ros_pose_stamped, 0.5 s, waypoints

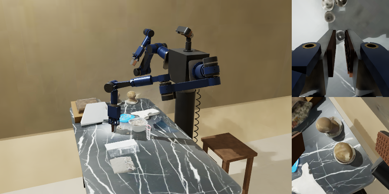R 233 -503 325, 55 1 -83, -51 -78 -35, 74. L 555 97 17, 6 4 -100, -60 80 -1, 10. Camera 894 1678 847, -32 -88 -34, -94 34 0
right_pose: {position: {x: 0.2326, y: -0.5033, z: 0.3255}, orientation: {x: -0.904, y: 0.314, z: -0.272, w: 0.100}}
right_gripper: {position: 0.0745}
left_pose: {position: {x: 0.5551, y: 0.0968, z: 0.0169}, orientation: {x: -0.317, y: 0.948, z: 0.007, w: 0.035}}
left_gripper: {position: 0.0096}

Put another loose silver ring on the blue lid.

right_pose: {position: {x: 0.2326, y: -0.5034, z: 0.3255}, orientation: {x: -0.904, y: 0.314, z: -0.272, w: 0.100}}
left_pose: {position: {x: 0.5355, y: 0.0720, z: 0.0469}, orientation: {x: -0.318, y: 0.947, z: 0.010, w: 0.031}}
left_gripper: {position: 0.0059}
